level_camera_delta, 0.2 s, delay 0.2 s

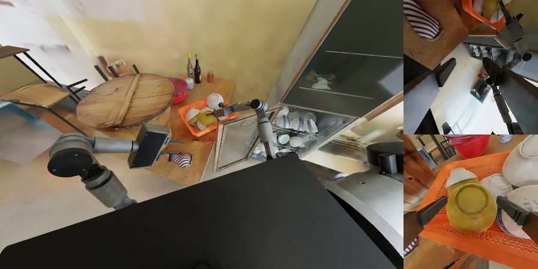R 66 548 596, -63 61 48, 73 26 64, 87. L -107 430 248, 62 70 36, 52 -71 48, 45. Base. Head -16 54. Camera 698, -1 80 60, 100 1 0

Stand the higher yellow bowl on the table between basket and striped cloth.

R491510506500500500491 L500500500500500500499 B500500500 E500499
